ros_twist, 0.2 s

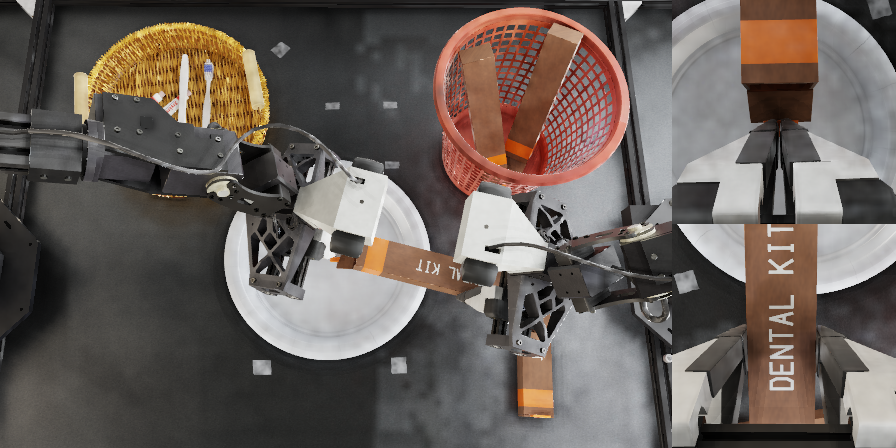R -20 -145 133, 12 46 -88, 97 -23 1, 35. L 16 -2 125, -11 -45 -89, -97 24 0, 0. Camera -155 2 803, 28 -1 -96, 0 -100 1

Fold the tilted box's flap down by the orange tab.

right_twist: {linear: {x: 0.000, y: 0.000, z: 0.000}, angular: {x: 0.00, y: 0.00, z: 0.00}}
right_gripper: {position: 0.000}
left_twist: {linear: {x: 0.004, y: 0.000, z: 0.002}, angular: {x: 0.00, y: 0.00, z: 0.00}}
left_gripper: {position: 0.000}
